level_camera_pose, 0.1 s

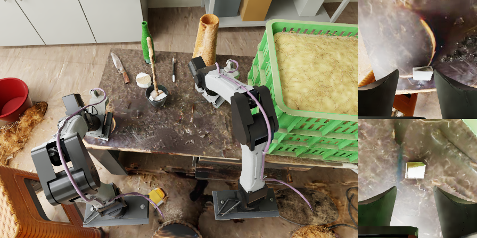R 161 792 531, 52 77 37, 60 -1 -80, 65. L -315 820 389, 8 87 49, 98 2 -20, 62. Camera 850, 0 88 48, 100 0 0
R540698383552577537560499420065 L421705347508587549598502480062

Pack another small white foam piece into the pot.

L423709345510589545598499480062
